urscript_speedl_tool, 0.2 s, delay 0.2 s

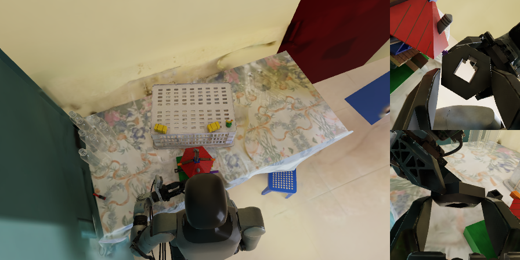R -42 1037 212, -93 24 26, 25 -7 96, 46. L -60 1036 210, 93 1 37, 27 -69 -68, 47. Camera 1163, 0 90 43, 100 0 0

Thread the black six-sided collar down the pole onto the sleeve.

speedl(in_tool([0.002, 0.001, 0.003, 0.00, 0.00, 0.00]), a=5) # right
rq_move(255) # right
speedl(in_tool([0.003, 0.001, -0.006, 0.00, 0.00, -0.01]), a=5) # left
rq_move(66) # left
